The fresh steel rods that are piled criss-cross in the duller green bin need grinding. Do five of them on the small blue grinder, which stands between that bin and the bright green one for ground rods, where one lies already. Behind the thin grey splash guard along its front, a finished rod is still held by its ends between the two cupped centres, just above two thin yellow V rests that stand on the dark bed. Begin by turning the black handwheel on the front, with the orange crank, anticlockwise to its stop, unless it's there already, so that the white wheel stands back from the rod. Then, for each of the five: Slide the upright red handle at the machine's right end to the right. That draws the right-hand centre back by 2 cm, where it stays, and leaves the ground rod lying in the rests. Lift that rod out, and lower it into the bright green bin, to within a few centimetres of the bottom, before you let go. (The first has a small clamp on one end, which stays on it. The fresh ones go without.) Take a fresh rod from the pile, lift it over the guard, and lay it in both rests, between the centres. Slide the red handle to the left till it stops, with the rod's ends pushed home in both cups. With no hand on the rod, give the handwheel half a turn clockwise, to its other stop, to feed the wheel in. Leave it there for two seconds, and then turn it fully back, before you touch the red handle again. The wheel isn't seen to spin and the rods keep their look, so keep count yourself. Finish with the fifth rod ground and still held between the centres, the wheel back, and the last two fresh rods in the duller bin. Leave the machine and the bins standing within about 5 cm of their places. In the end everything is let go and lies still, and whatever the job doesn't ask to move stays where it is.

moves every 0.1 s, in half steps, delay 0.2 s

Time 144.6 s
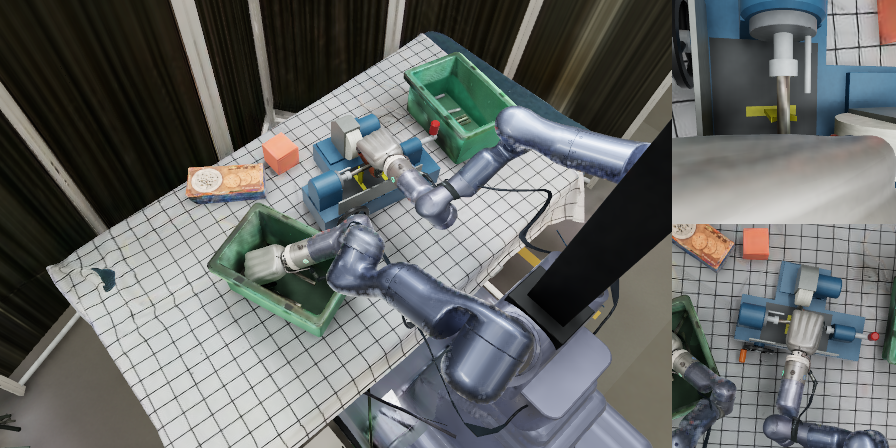C559 R522744440473596511452476585008e585673404 L459770383504590544400506496010e508675341

hold
R504500501 L503492497
R509500505 L504484493
R510496506 L501470496
R510490506 L498458499
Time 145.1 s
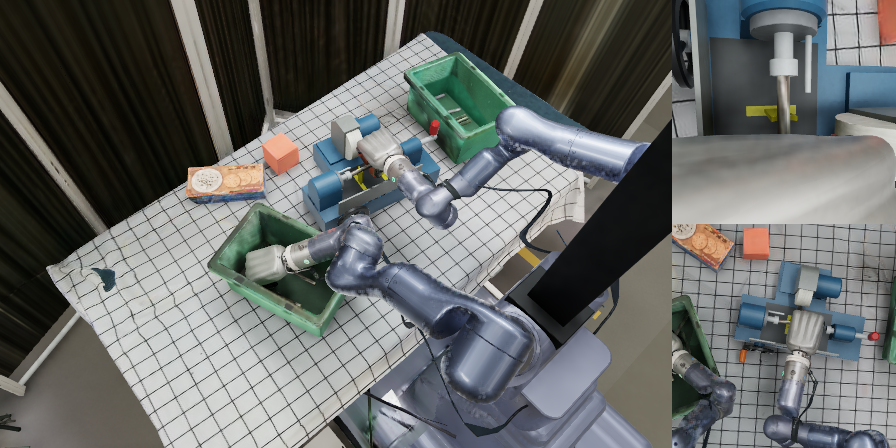C559 R522744440473596511452476585008e585673405 L460770382505590544400507496009e508673341

R507462504498500499497 L497458503
R505436504497502497497 L497464503
R499448504 L499478502
R508458507496500499497 L499488502
